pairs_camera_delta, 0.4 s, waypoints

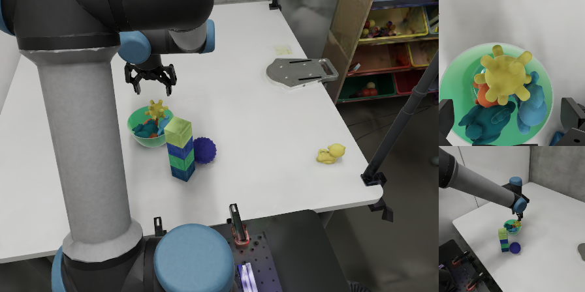R -200 -164 1034, 0 65 76, 100 6 -5, 85. Camera 864, 0 -65 -76

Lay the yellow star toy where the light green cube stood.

position x=-3 y=+44 z=+63 rotation rx=+0.2 ry=+0.0 rz=+0.1 grip=-1
